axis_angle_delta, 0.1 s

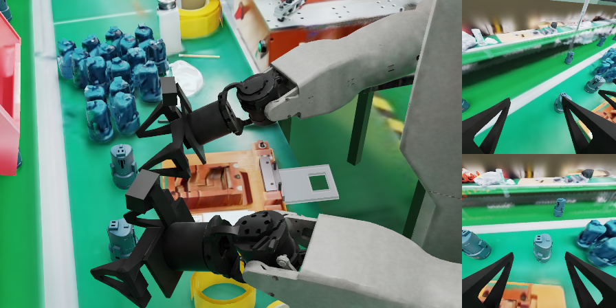R 527 -1 74, 81 44 -38, 48 -88 -1, 87. L 447 238 143, 93 -1 -37, -1 -100 0, 89. Camera 149 657 755, 24 -69 -68, -94 -33 0

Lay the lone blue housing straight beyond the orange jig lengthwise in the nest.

right position: 1.7 -0.1 -0.3; rotation: -0.71 0.70 -0.05 1.7; gripper: 7.5
left position: -0.1 -0.1 -0.2
